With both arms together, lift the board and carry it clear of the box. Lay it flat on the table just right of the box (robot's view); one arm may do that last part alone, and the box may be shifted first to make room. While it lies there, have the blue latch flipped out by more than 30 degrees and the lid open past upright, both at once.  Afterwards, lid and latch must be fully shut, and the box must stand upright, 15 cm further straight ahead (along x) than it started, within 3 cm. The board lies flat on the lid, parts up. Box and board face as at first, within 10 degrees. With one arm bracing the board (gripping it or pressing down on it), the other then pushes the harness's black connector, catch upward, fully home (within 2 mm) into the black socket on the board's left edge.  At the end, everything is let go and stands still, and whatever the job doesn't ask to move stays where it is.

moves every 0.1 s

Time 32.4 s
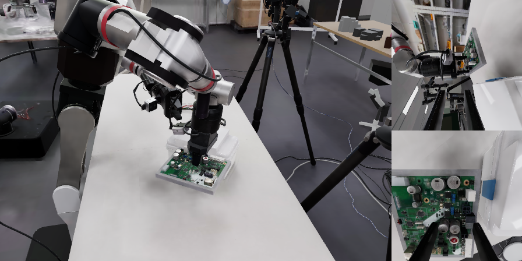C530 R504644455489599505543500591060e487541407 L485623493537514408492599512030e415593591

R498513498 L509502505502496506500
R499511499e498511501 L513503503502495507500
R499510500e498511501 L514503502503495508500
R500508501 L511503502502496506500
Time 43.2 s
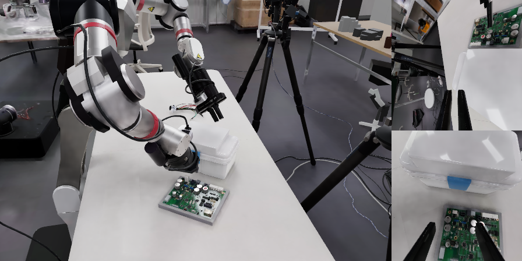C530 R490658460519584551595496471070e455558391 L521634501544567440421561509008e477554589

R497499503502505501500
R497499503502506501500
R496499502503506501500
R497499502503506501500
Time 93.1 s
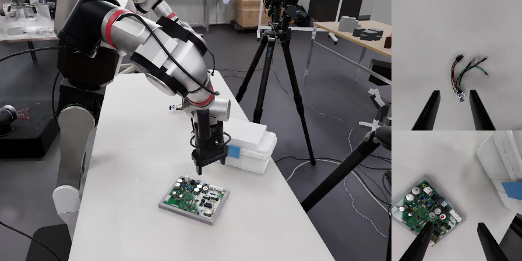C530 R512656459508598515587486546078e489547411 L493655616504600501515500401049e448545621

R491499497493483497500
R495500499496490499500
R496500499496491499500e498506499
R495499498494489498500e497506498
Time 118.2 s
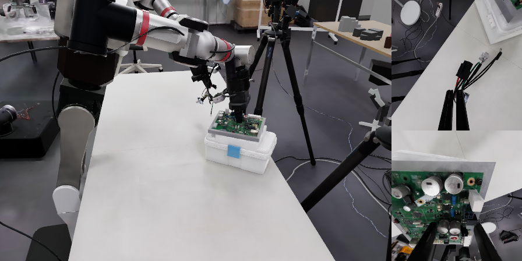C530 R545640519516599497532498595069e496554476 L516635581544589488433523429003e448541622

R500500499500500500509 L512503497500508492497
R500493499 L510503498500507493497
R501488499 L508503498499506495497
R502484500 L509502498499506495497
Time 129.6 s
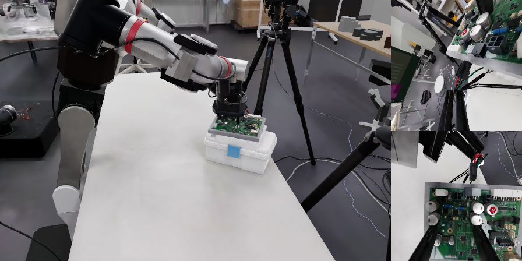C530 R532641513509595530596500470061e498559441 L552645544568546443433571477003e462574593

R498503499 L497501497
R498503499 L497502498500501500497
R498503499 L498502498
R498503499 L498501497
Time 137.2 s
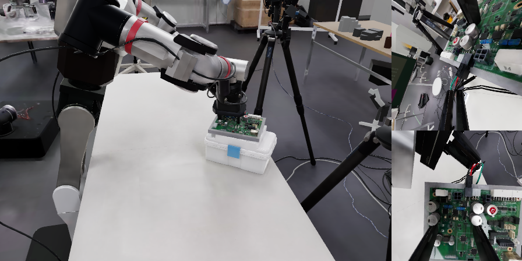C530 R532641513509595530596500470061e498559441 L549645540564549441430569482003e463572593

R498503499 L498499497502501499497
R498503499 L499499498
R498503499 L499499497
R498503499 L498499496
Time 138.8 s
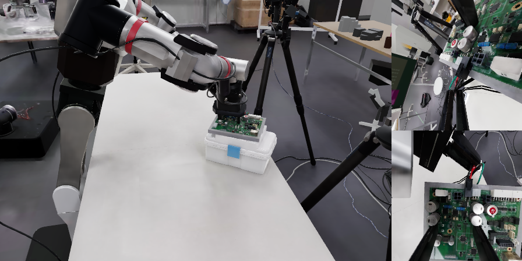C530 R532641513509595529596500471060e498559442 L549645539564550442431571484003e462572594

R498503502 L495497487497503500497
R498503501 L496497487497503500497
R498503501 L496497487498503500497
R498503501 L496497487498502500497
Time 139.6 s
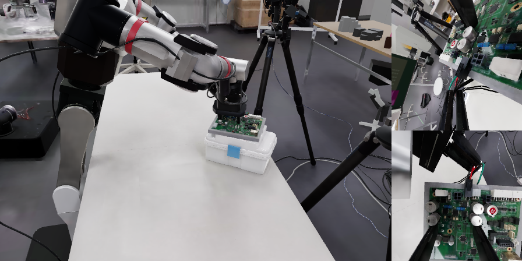C530 R532641513509595529596500471060e498559442 L549645539564550442431571484003e463572594

R498503501 L496497487497502500497
R498503501 L496497487498503500497
R498503501 L496497487498503500497
R498503501 L495497488497503500497
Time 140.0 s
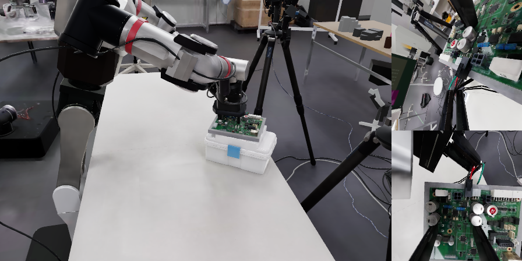C530 R532641513509595529596500471060e498559442 L549645539564550442431571485003e463572594

R498503501 L495497488497502500497
R498503501 L496497488497502500497
R498503501 L496497487498503500497
R498503501 L496497487498503500497
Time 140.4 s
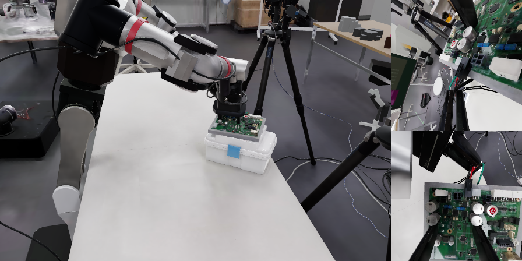C530 R532641513509595529596500471060e498559442 L549645539564550442431571484003e462572594

R498503501 L496497488497503500497
R498503501 L496497488497502500497
R498503501 L496497488497502500497
R498503501 L496497487498502499497
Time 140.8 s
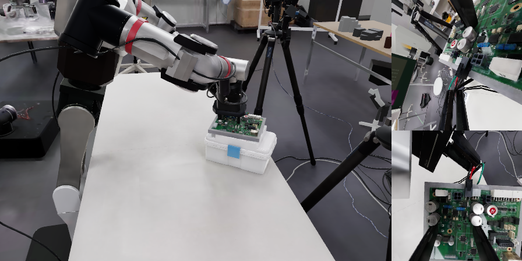C530 R532641513509595529596500471060e498559442 L549645539564550442431571484003e462572594

R498503501 L497497489
R498503501 L497498491
R498503500 L497498492498502500497
R498503500 L497499493499501501497
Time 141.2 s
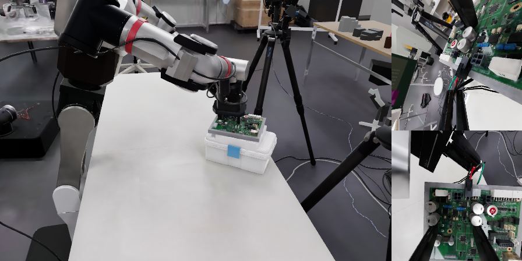C530 R532641513509595529596500471060e498559442 L549645539564549442431571484003e462572594

R498503500 L497499494
R498503500 L497499494
R498503500 L498499495
R498503499 L498500496
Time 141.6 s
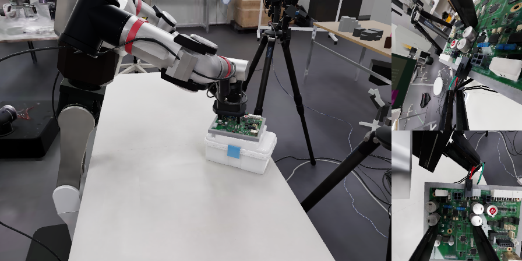C530 R532641513509595529596500471060e498559442 L549645539564550442431571484003e462572594

R497503499 L498500497500501500497
R497503499 L499500498
R497503499 L499500499
R497503499 L499501499500500500497
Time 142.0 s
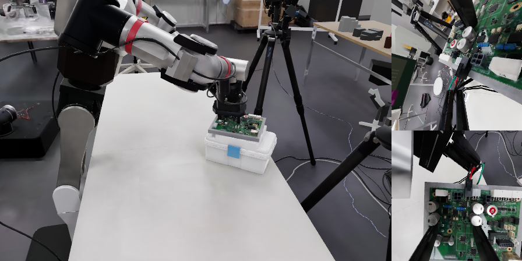C530 R532641513510595530596499471060e498559442 L549645539564550442431571485003e463572594

R498503499 L500500500
R498503498 L500501501
R497503499 L500501502
R497503499 L500501503501499500497
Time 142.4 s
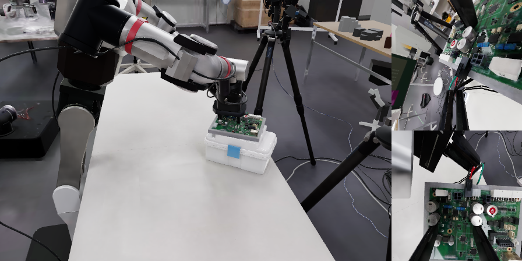C530 R532641513510595530596499471060e498559442 L549645539564550442431571485003e463572594

R497503499 L500501503
R497503498 L500501502
R497503498 L500501502
R498503498 L500501502
R498503498 L500501502
R497503499 L500501502
R497503499 L500501502
R497503499 L500501502
R497503498 L500501502
R497503498
R497503498
R497503498
R498503498
R498503498 L500500500
R497503499 L499500498499500500497
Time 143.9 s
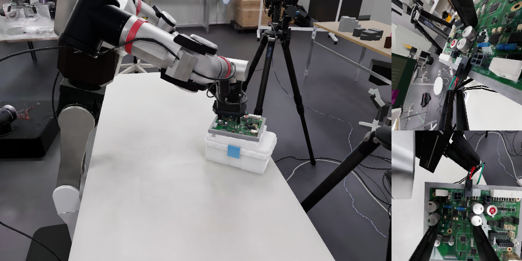C530 R532641513510595530596499471060e498559441 L549645539565550442431571484003e462572594

R497503499 L499499497
R497503498 L499499497
R497503498 L499499497499501500514
R497503498 L499499497499501500505
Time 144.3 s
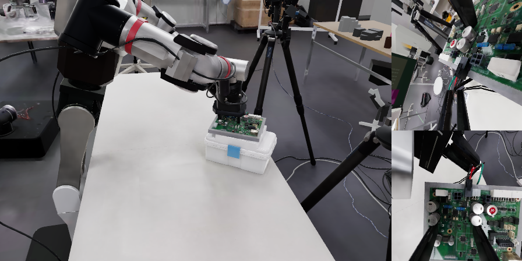C530 R532641513510595530596499471060e498559441 L549645539565550442431571484008e462572594

R497503498 L500499497
R498503498 L501498497
R498503498 L501497496
R497503499 L501497496
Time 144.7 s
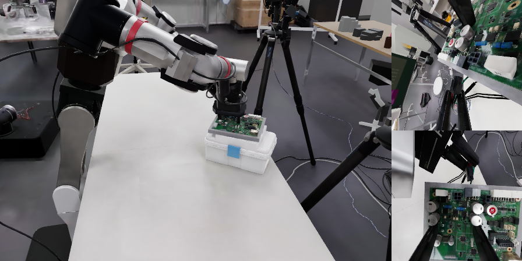C530 R532641513510595530596499471060e498559441 L548646539564550442431571484008e462572594

R497503499 L501498497
R497503498 L501498498
R497503498
R497503498
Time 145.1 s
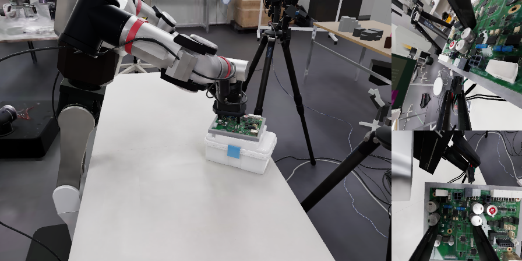C530 R532641513510595530596499471060e498559441 L549645539564550442431571484008e462572594

R498503498
R498503498
R497503498
R497503499
R497503498
R497503498
R497503498
R497503498
R498503498
R498503498
R497503499
R497503499
R497503498
R497503498
R497503498
R498503498 L500500500500500500492
R498503498 L500500500500500500492
R497503499 L500500500500500500493
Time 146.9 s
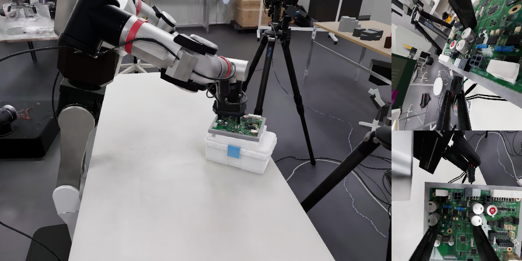C530 R532641513510595530596499471060e498559441 L549645539564550442431571484007e463572594

R497503499
R497503498
R497503498
R497503498
R498503498
R498503498
R497503499
R497503499
R497503498
R497503498
R497503498
R498503498
R498503498
R497503499
R497503499
R497503498 L500499499501505500493
R497503498 L500497499502510500493
R497503498 L501497500503512499493
R498503498 L500498501503511499493
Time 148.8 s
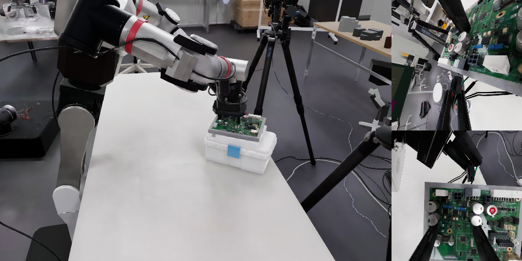C530 R532641513510595530596499471060e498559441 L549644538556551435430571495007e467568592

R498503498 L500498499503511499493
R497503499 L500498498503511499494
R497503499 L499499497502507500493
R497503498 L499501497
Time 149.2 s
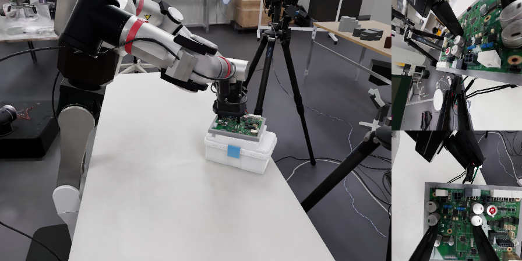C530 R532641513510595530596499471060e498559441 L549643538549552430430572505007e470567589

R497503498 L498501496
R497503498 L498501496
R498503498 L498500496
R498503498 L498501496
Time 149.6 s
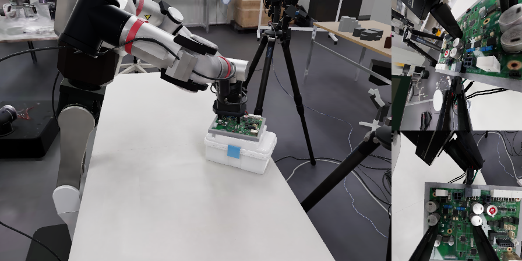C530 R532641513510595530596499471060e498559441 L548643537549552430430571505007e470567588

R497503499 L498501497
R497503499 L499500498
R497503498
R497503498
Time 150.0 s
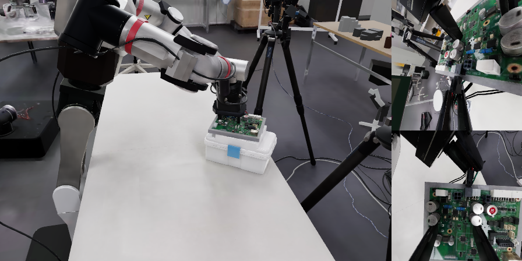C530 R532641513510595530596499471060e498559441 L548643536548552430430571505007e470567589

R497503498
R498503498
R498503498
R497503499
R497503499
R497503498
R497503498
R497503498
R498503498
R498503498
R497503499 L500501500
R497503499
R497503498 L499501499500499500494
R497503498 L499501498
R497503498 L499501499
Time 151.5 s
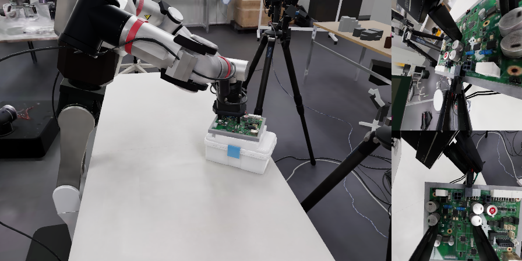C530 R532641513510595530596499471060e498559441 L548643536549552430430572505007e470567589

R498503498 L499500499
R498503498 L499500498
R497503499 L499501498
R497503499 L498501497
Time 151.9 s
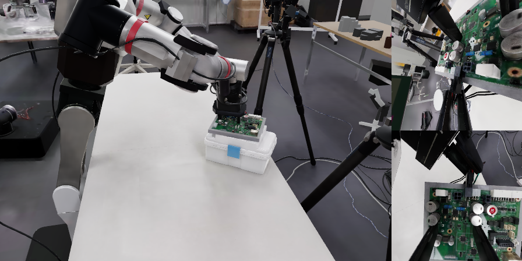C530 R532641513510595530596499471060e498559441 L548643535549553431430572505007e470566589

R497503498 L498501496
R497503498 L498500497
R497503499
R498503498
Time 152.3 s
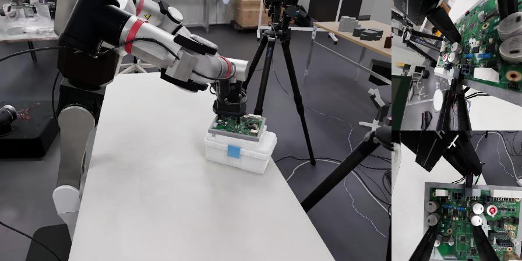C530 R532641513510595530596499471060e498559441 L547644534549553431430572505007e470567589

R497503498
R497503499
R497503499
R497503498
R497503498
R497503498
R498503498
R498503498
R497503499
R497503499
R497503498 L499500498
R497503498 L498500497
R497503499 L498500496
R498503499 L498500495
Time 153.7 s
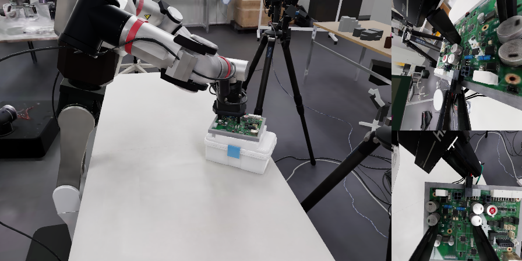C530 R532641513510595530596499471060e498559441 L547644534549553431430572505007e470566590

R497503499 L498500495
R497503499 L497500494
R498503499 L497500494499501500494
R498503499 L497500494
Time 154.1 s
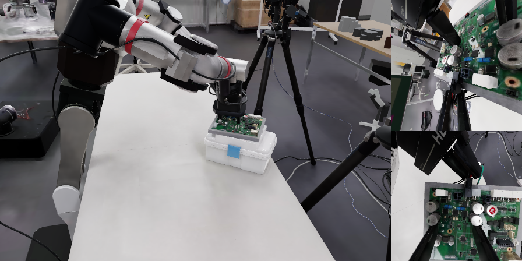C530 R532641513510595530596499471060e498559442 L547643533550553431430572505007e469566590

R498503500 L497500494
R498503500 L497500493499502501494
R498503500 L496499492
R498503500 L496499492
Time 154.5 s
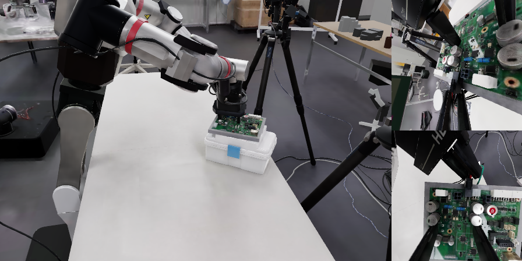C530 R532641513510595530596500471060e498559442 L547643533549553431430571505007e470566590

R498503500 L496499491498502500494
R498503500 L495499490498502500494
R498503500 L495499489498502501494
R498503500 L495499489498502501494
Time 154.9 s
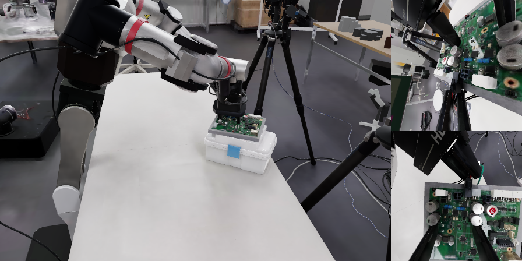C530 R532641513510595530596500471060e498559442 L547643533549552431430572504007e469567590

R498503500 L495499488498503501494
R498503501 L494499487498503500494
R498503501 L494499486498503500494
R498503501 L494499486498503501494
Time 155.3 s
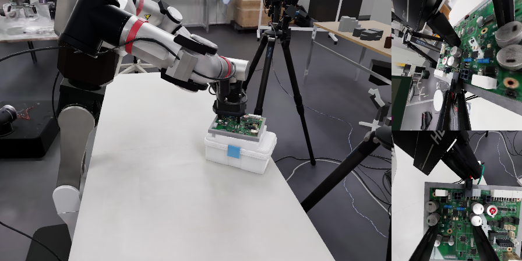C530 R532641513509595529596500471060e498559442 L547643533549552430430572505007e469567590

R498503501 L494499486498503501494
R498503501 L494499486498503501494
R498503501 L494499487498503501494
R498503501 L494499487498503500494
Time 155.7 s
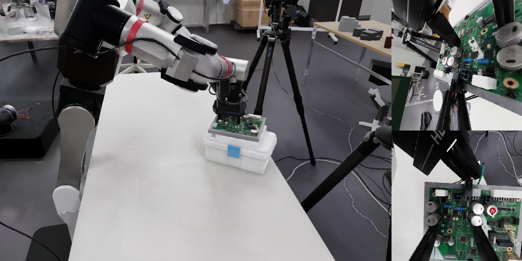C530 R532641513509595529596500471060e498559442 L546643533549552430430571505007e470566590

R498503501 L494499487498503500494
R498503501 L494499487498502501494
R498503501 L494499487498502501494
R498503501 L494499487498503501494
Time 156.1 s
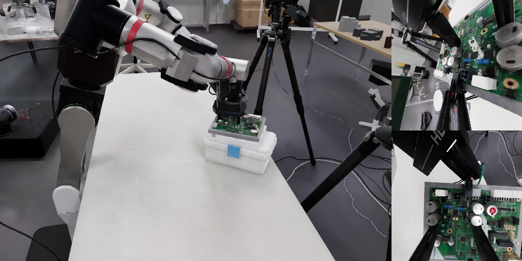C530 R532641513509595529596500471060e498559442 L546643533549552430430572505007e470566590

R498503501 L494499487498503501494
R498503501 L494499487498503500494
R498503501 L494499487498503500494
R498503501 L494499487498502501494
